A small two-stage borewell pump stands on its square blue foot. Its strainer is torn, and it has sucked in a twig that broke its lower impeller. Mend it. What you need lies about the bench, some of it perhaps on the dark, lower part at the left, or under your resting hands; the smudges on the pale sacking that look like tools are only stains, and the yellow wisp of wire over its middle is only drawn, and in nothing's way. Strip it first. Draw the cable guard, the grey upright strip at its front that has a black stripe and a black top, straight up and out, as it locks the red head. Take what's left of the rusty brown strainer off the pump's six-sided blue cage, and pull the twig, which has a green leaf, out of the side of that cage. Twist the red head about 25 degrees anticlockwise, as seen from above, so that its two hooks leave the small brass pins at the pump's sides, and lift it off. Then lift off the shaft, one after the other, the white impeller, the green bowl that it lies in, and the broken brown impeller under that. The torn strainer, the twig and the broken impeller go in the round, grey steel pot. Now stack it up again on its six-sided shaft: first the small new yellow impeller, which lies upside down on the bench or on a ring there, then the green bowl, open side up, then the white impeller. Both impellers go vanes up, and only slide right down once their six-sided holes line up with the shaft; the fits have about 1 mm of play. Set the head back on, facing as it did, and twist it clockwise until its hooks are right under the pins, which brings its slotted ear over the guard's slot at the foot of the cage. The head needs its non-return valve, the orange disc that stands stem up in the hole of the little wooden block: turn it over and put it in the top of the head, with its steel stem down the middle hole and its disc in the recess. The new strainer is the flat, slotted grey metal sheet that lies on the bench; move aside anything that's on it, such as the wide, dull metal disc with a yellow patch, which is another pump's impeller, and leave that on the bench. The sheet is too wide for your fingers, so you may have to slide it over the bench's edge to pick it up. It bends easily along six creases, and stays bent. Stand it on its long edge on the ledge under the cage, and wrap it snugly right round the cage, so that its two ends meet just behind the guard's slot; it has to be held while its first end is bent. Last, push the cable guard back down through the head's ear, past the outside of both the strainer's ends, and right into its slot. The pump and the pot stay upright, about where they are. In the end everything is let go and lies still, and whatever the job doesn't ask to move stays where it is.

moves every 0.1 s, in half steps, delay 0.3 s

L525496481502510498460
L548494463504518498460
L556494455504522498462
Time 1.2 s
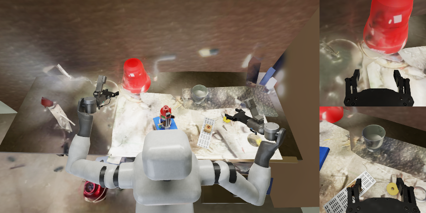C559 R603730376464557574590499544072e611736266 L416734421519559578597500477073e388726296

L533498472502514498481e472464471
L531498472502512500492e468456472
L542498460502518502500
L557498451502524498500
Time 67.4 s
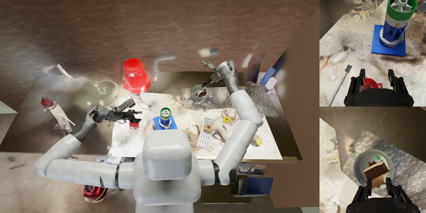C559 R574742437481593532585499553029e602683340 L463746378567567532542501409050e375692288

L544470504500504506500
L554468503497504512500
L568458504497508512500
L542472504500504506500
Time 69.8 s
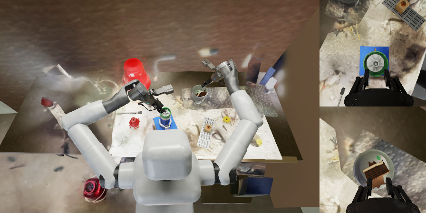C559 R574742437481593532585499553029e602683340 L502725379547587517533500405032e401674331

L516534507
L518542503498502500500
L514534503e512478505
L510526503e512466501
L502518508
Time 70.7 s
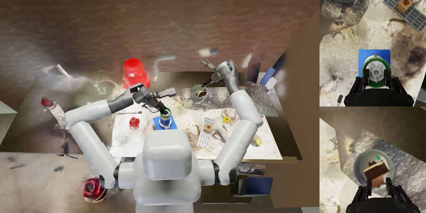C559 R574742437481593532585499553029e602683340 L507733381547587516532501405032e404671333

L496514502
L500506500500502502469
L502502500500502500469
L500500500500500500482
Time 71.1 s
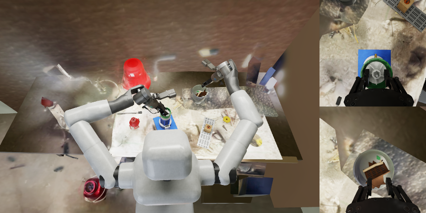C559 R574742437481593532585499553029e602683340 L507736381547587516532500405032e405669332

L500500500500500500483
L500500500500500500483
hold
hold
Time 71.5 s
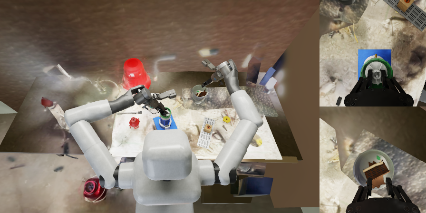C559 R574742437481593532585499553029e602683340 L507737381547587516531501405019e405668333

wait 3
L500480500
L500458500
L502428500
L500412498
L498438470500506498490e494450472
L497470444502510498490e484458465
L488490435500512502490
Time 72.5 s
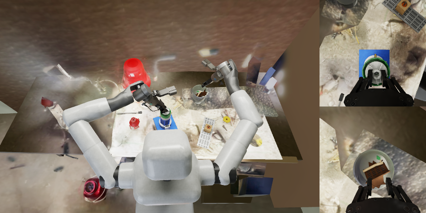C559 R574742437481593532585499553029e602683340 L507729381547587516531500405019e405665332

L493508438502514502490
L493528440502514500490
L495538438500514500490
L495552450498514500490e487506491
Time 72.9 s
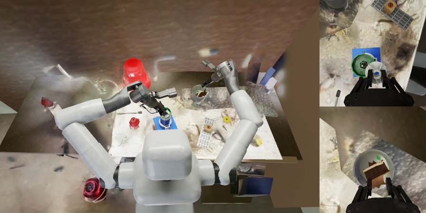C559 R574742437481593532585499553029e602683340 L506721370548587512524500403019e402658326

L496564464498514500490e494510498
L492570470498512502490
L497544478498508500490
L497546478498508500490
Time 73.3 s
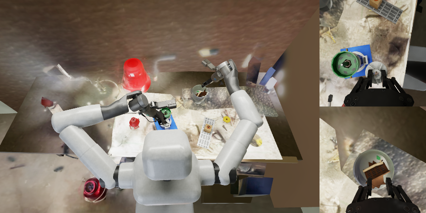C559 R574742437481593532585499553029e602683340 L505730359550587508514501401019e399660323

L499558478500512500490
L496572470498512500490
L497546478496508500490
L497546478496508500490
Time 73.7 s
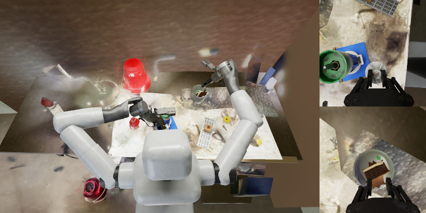C559 R574742437481593532585499553029e602683340 L505740355550587505507502400019e398663324

L499558478500510500490
L496574468498512500490e499542514
L499546478498508500490e499532510
L499546476496508500490
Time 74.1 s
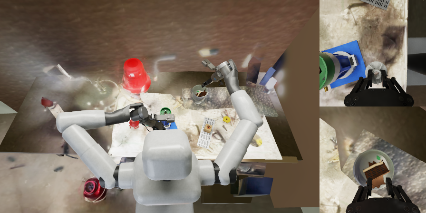C559 R574742437481593532585499553029e602683340 L504751351550587501499501400019e398667326

L499556476498512500490
L496564470496510500490
L499546480498506500490
L499538488498504500490
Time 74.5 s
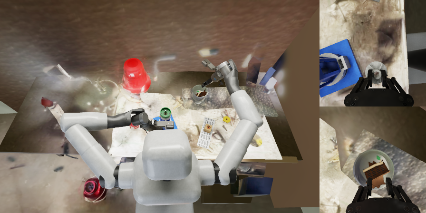C559 R574742437481593532585499553029e602683340 L504762347550587497492502400019e399673329

L500536492500504500490
L498534492
L500528494e500524504
L500522498e500522504
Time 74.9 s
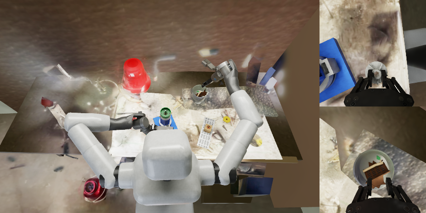C559 R574742437481593532585499553029e602683340 L504770344549587494487501401019e400677331

L502518498
L500516500
L500516498
L500516500
